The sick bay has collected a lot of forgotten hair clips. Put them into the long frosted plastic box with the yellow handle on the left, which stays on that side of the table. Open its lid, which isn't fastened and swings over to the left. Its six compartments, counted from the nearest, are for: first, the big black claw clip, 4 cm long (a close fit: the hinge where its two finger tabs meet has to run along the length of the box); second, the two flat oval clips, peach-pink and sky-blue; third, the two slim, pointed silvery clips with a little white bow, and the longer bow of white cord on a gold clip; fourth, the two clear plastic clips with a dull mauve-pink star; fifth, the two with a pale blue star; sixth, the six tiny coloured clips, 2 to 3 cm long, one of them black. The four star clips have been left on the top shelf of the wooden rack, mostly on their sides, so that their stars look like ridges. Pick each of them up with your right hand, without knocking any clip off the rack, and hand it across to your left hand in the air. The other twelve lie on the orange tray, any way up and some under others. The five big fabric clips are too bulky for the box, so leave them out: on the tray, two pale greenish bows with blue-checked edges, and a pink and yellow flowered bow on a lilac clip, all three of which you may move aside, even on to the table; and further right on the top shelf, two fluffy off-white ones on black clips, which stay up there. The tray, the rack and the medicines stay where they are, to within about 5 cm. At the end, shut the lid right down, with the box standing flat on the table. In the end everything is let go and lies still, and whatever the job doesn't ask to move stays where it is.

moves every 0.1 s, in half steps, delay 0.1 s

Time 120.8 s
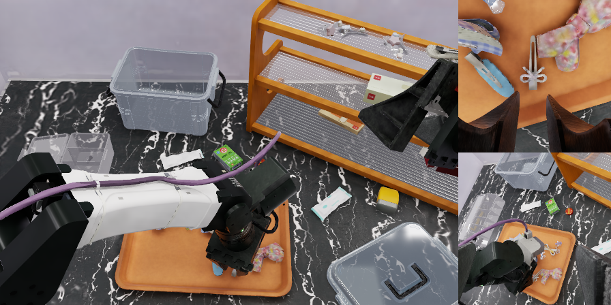C550 R551596348458523588583549527093 L503680336513596524590499456024

L490524495
L490528495498502506500
L490532495498502506500
L490534495498502506500
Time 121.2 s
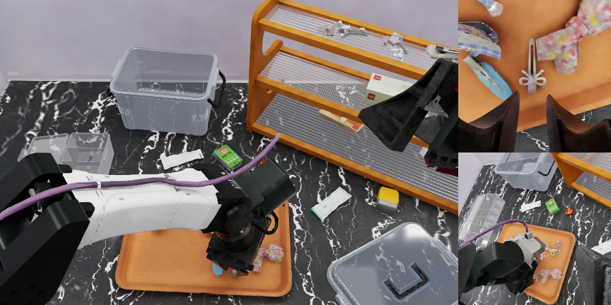C550 R551596348458523588583549527093 L504681336513596524590498456024

L490532495496502506500
L487530493497502508500
L487528493497502508500
L487528493497502508500
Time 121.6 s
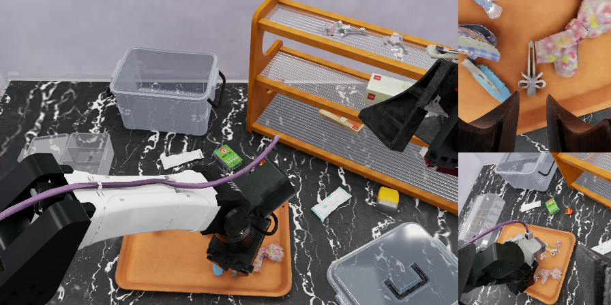C550 R551596348458523588583549527093 L504682337514596525590498456024

L487528493497502508500
L487528493497502508500
L487526493497502508500
L490516495498502506500
L494508498
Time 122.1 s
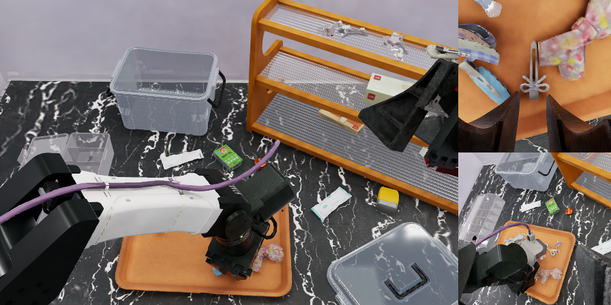C550 R551596348458523588583549527093 L503684336512596524590499456023

L494508498
L496508498
L496506498
L496506498
L496506498
L496506498
L496506498
L496506498
L496506498
L496506500
L496506502
L498504504
L498504506
L498504506
L498504506
L500504506498500502494
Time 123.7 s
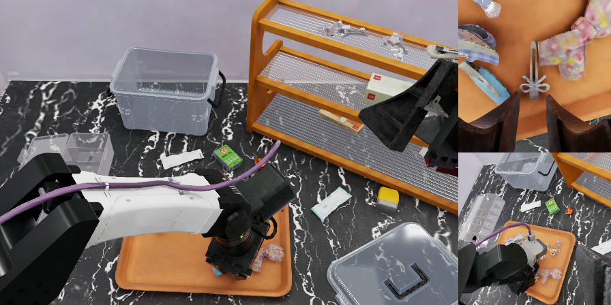C550 R551596348458523588583549527093 L503684336512596524589500455023

L498504506498500502494
L500504506498498502489
L498504504498498502490
L498504504498498502491
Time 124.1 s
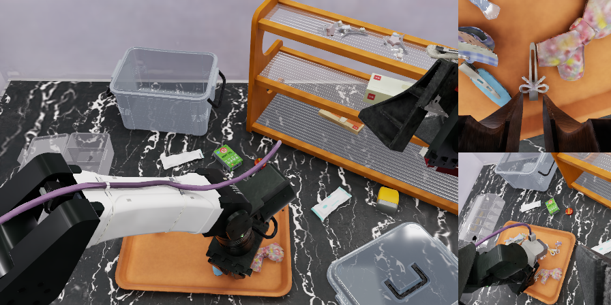C550 R551596348458523588583549527093 L504684336513596523589499454012

L496504504500498502493
L494504504500498504495
L494504504500496504495
L492504505500496504495
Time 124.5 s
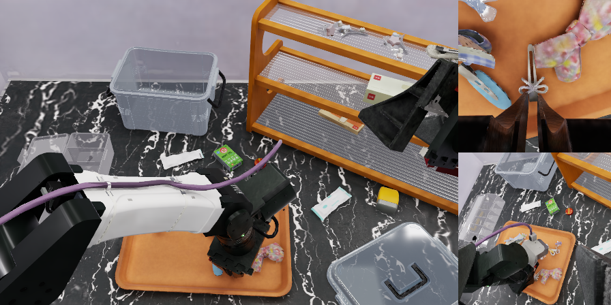C550 R551596348458523588583549527093 L504684336513596523589499454007

L492504505500496504495
L492504505500498504504
L492504505
L492504505
L492504505
L492504505
L492504505
L492504505
L492504505
L492504505
L492504505
L492504505
L492504505
L492504505
L490494501
L486482499
L486452499
L486422499
L467390509498504506500
L460358523500512502500
L435344543500526500500
L447366534500524496500
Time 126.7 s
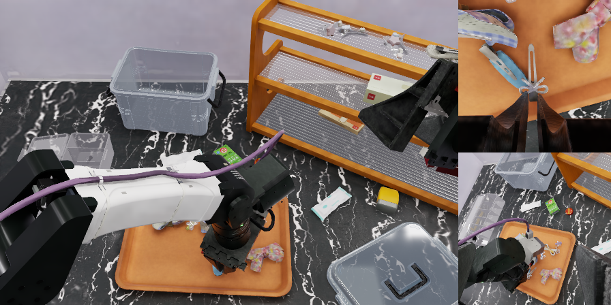C550 R551596348458523588583549527093 L498678337505598520587505452007

L432372534498532496500
L434394525494538498500
L428402528492542499500
L426404532494542496500
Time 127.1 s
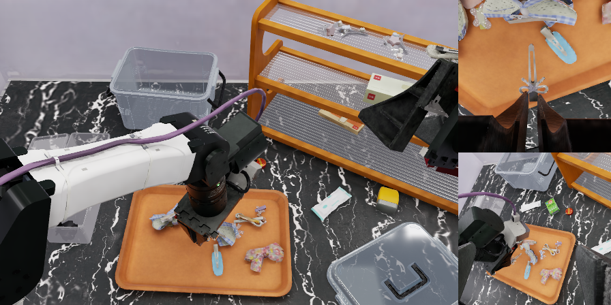C550 R551596348458523588583549527093 L485666345502599516579508439007

L426412532496542496500
L426418530496546494500
L432426528498544494500
L432432532498544494500
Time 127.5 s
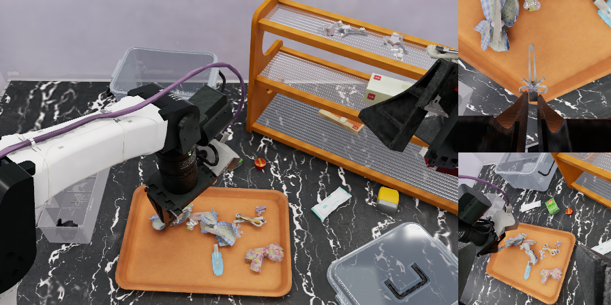C550 R551596348458523588583549527093 L472663352499600509567508426007

L432436534500544494500
L438438533499544492500
L435442535500544494500
L433446536498544494500
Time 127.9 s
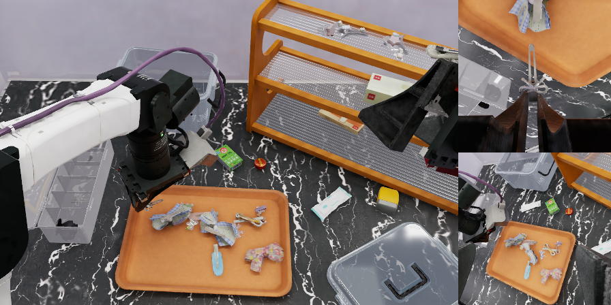C550 R551596348458523588583549527093 L461661357497600506554507416007

L437450535498542496500
L433456536496542498500
L431462536496544498500
L433466536494542500500
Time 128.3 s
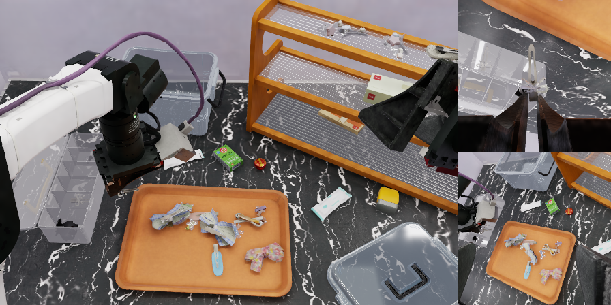C550 R551596348458523588583549527093 L448659364495600503536504407007

L429468538496542502500
L429468540496542502500
L431470536496540502500
L450466526500530502500
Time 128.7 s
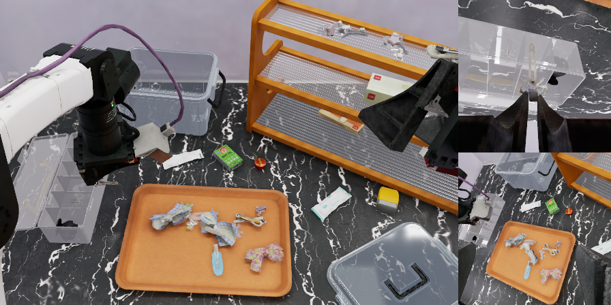C550 R551596348458523588583549527093 L438660369493600500521501402007

L460474521502526500500
L471478516502524500500
L473484516502520500500
L471488516502516500500
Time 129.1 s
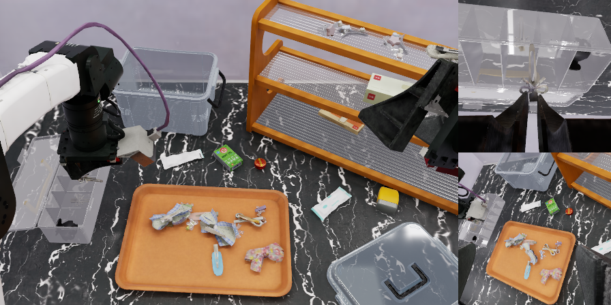C550 R551596348458523588583549527093 L430661372490599498507499400007

L475488514502512498500
L481486512504510498500
L485484509504508498500
L487484509504506498500
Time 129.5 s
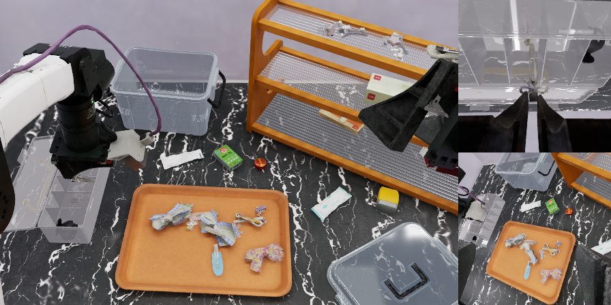C550 R551596348458523588583549527093 L427662374488599498501498400007

L487486507504506498500
L486488505504506498500
L490484503
L494480500
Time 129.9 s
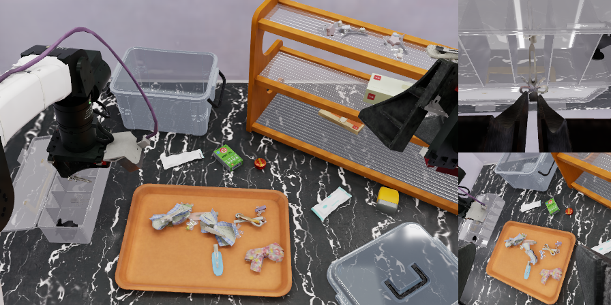C550 R551596348458523588583549527093 L425664375488599498498497400007

L498478500504500496500
L500476498504498496500
L500476498504496496500
L500476498504496496500
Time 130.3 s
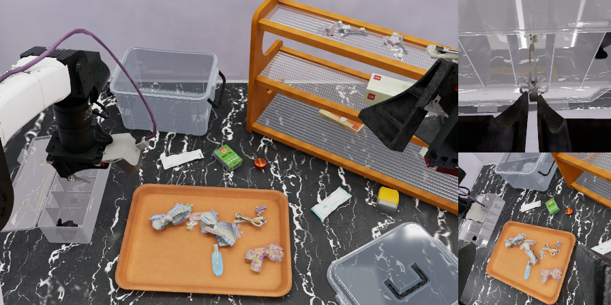C550 R551596348458523588583549527093 L425664376487599498496497400007

L500476500504496496500
L502478500506498496500
L504478502506498496500
L504478502506498496500
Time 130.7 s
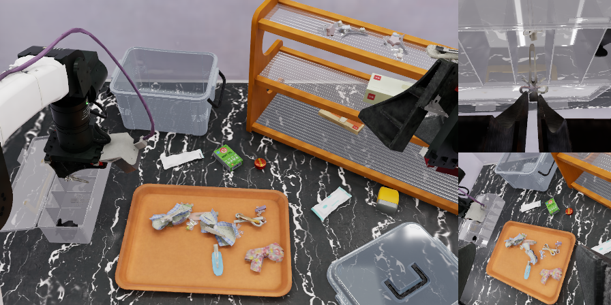C550 R551596348458523588583549527093 L424664376487599498497497400007

L506480502506498496500
L504482502
L504490500
hold
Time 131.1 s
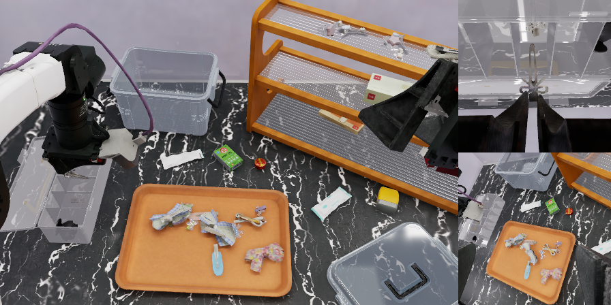C550 R551596348458523588583549527093 L424661376488599500497500400007

L502504500
L500506500
L500506500
L500506500
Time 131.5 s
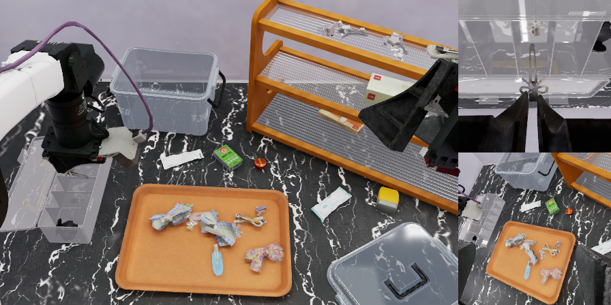C550 R551596348458523588583549527093 L424660376489599501497500400007

L500504500
L500504500
L500506500
L500504500
L500504500
L500520498
L502536494
L501554490
L501564488496500502500
L504558496
